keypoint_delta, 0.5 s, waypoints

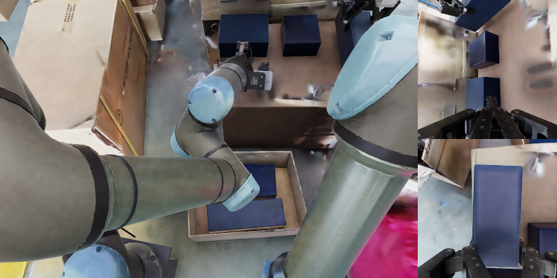R 375 612 621, 0 100 0, -100 0 9, 57. L 55 577 492, 31 56 77, -5 82 -58, 0. Camera 1058, -9 91 41, 100 9 0

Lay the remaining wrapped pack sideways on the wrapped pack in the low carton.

R465500456455500486547500513 L500500500
